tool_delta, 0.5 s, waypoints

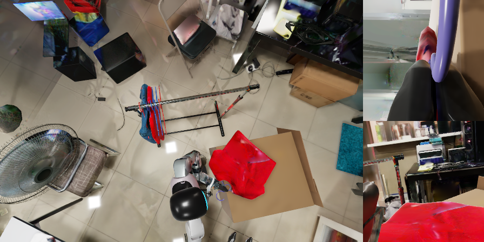R 315 993 -421, 40 -26 88, 92 14 -37, 75. L 286 1207 -237, 88 2 -48, -2 100 0, 4. Camera 1222, 0 98 18, 100 0 0

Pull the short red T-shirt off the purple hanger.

R500500500500500500500 L501498501501500500496
